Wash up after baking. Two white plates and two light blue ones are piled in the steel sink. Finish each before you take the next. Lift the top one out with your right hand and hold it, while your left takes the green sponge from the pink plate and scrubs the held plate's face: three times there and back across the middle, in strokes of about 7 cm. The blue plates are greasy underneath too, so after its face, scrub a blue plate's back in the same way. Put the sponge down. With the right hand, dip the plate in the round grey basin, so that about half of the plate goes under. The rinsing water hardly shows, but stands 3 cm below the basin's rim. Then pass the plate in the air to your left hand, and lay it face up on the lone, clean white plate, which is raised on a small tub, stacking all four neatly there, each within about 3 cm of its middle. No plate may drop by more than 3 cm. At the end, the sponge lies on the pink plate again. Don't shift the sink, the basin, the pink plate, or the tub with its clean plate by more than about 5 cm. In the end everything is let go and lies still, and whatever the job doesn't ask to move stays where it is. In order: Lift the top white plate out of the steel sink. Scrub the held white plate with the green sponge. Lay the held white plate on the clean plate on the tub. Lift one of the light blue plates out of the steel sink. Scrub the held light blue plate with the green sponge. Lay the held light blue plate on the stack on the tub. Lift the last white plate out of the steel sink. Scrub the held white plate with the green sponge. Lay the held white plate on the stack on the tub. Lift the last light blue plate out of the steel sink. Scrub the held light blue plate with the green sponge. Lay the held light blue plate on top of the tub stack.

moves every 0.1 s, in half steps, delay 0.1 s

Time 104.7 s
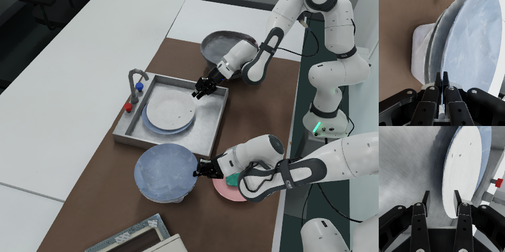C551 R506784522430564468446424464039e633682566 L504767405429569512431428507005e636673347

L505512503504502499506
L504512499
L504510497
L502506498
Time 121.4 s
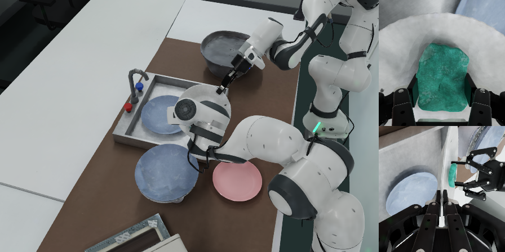C551 R529741487440567457476434429006e668671559 L507761468511580559427466560057e570669345

L537496531
L549482546
L556470555
R500496498 L549470548
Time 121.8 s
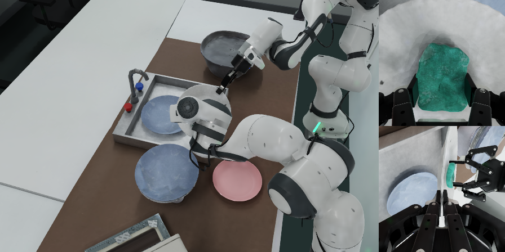C551 R529742487440568458475434429006e667671559 L511759472513579560428466560057e571669345

R501496496 L553462549
R501496496 L555458549
R501496496 L548466542
R501496496 L516496512
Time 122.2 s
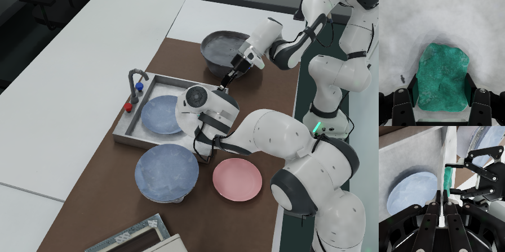C551 R529742488440567458475434429006e667671559 L518753479513579560428466560056e573669346

R501498496 L481526482
R503498495 L470538472
L456552458
L446562447
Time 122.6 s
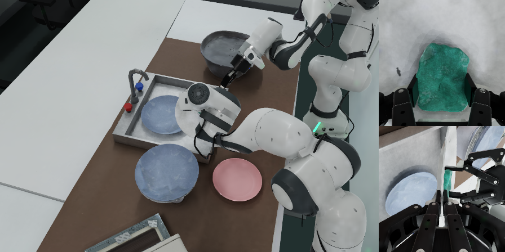C551 R529741487440567457476433429006e667671559 L517753479512579560427466559056e573669346

R503500504 L455558456
R503502506 L453562452
R501502506 L451562450
R501502506 L460556457
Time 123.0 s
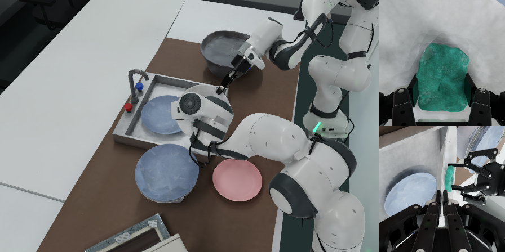C551 R529741486440567457477433429006e667671559 L510758472511580559427466560056e571669345

R501502506 L492532489e495506507
R501502506 L525504523e506502513
R501502506 L537496533
R503502506 L551478547
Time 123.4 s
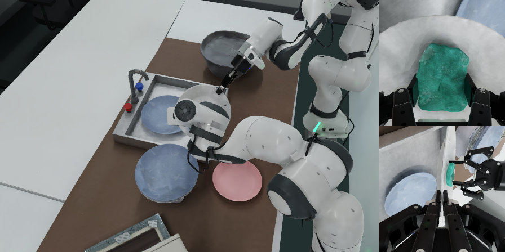C551 R529741487440567457476433429006e667671559 L507761469512580559428466560056e570670345

L558466553
R503502495 L549468546
R505502493 L553462545
R505502491e497506510 L553458547
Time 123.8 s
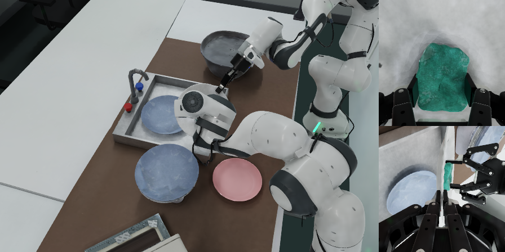C551 R528741488439567458476433430006e668671559 L515757476513579560428466560056e572669347

R503502492e497506510 L544466538
R503500494 L512496511
R501500494 L481526480
R499502494 L470538470
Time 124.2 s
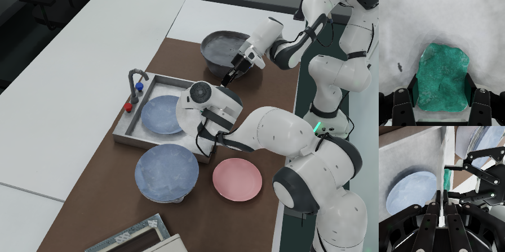C551 R529741487439567457476433429006e668672559 L520752481513579561428466560056e574669347

L453552456
L446562445
R497500506 L453558454
R495500511 L451560450
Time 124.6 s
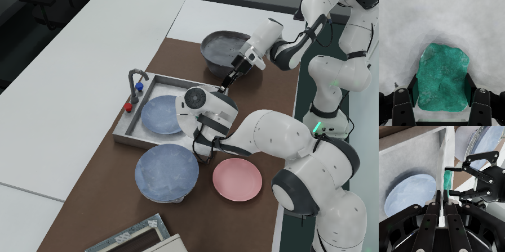C551 R529741486440567456477433430006e667672560 L513756475511580560427466559056e573669346

R495500511 L450560448
R495500511 L460552457
R497500508 L473516453496500501490
R499500506 L491478451494500503490
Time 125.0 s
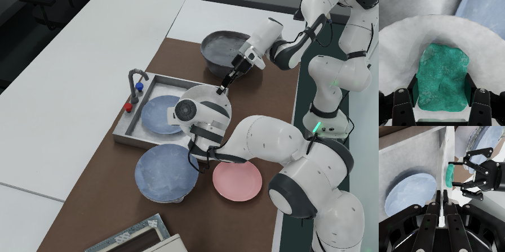C551 R529741486440567456476433430006e667672560 L506762468511580559427466559056e571669345

R499502504 L502448443490498503490
R501502504 L507450449490500503490
R503506504 L522460428485500506490
R502506502 L536482408479500507490
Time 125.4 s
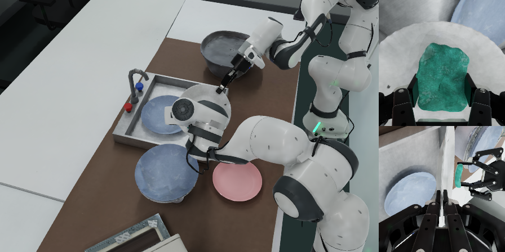C551 R529741487439567457476433430006e667672560 L505756465511580559428465560056e573667343

R502506502 L545496391473500508490
R502504502 L538502408475498506490
R510492529500510498494 L541508403475498506490
R518480554497520496494 L544514399473500506490
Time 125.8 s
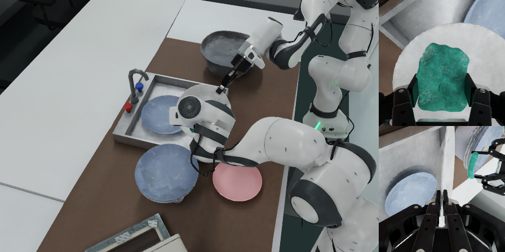C551 R529741487440567457476433430006e668672560 L510753456511584553430468564056e581664338

R527470575495528495494 L549520390471500508490
R528474559495522495494 L538516408475498508490
R534474558493524495494 L542522407473498508490
R538472557493526493494 L548532407471500508490
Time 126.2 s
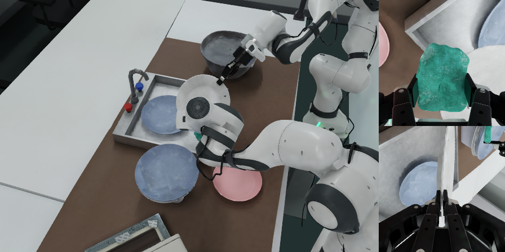C551 R530737497436568465466434433006e676672558 L516754446510588546433472569056e588661334

R539470565493530493494 L555542401469500508490
R533478550493522495494 L543534419475500510490
R533476552493522495494 L548542425473500510490
R534476554491524493494 L553550428471500512490
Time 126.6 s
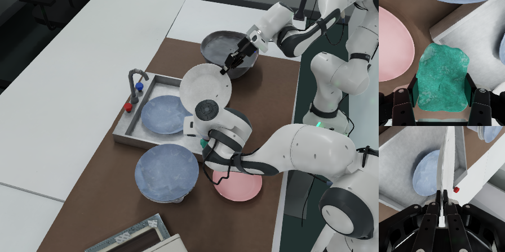C551 R534732508434570472455434440006e687674556 L522758436510592537435478573056e593660330

R537472563491530491494 L561560427469502512490
R531478546493522495494 L548548441475500512490
R529476550493524495494 L545552443475500512490
R530476552493526493494 L543558444476500513490
